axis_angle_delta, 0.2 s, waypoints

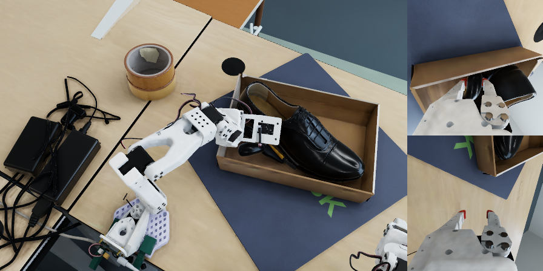R 154 -192 94, 58 -6 -81, 81 1 58, 29. L 238 113 49, 49 -17 -86, 85 32 42, 23. Camera -140 -5 695, 44 23 -87, 48 -88 1

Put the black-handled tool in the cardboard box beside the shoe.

right position: 0.0 0.0 0.0; rotation: 0.38 0.70 -0.60 0.1; gripper: 3.0
left position: 0.0 0.1 -0.3; gripper: 0.0
